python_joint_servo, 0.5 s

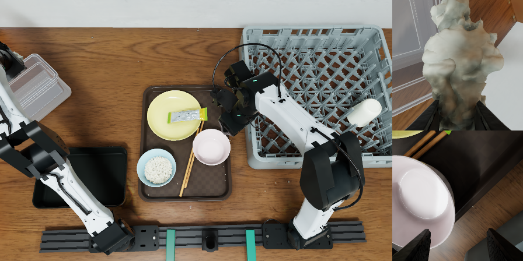R joints 26 109 84 -62 -13 -15, 317 -65 103, -4 22 -97, 64 -74 -19, 46. L joints 34 140 146 -61 6 -99, 498 579 196, 53 24 -82, 58 60 55, 25. Camera 9 46 907, 35 -1 -94, -1 -100 0
right.servo_j([0.449, 1.902, 1.473, -1.091, -0.223, -0.262])
right.gripper.move(0.046)
left.servo_j([0.596, 2.439, 2.541, -1.071, 0.102, -1.729])
left.gripper.move(0.025)

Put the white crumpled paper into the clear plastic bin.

right.servo_j([0.457, 1.914, 1.471, -1.091, -0.241, -0.273])
right.gripper.move(0.045)
left.servo_j([0.604, 2.440, 2.547, -1.067, 0.108, -1.745])
left.gripper.move(0.020)
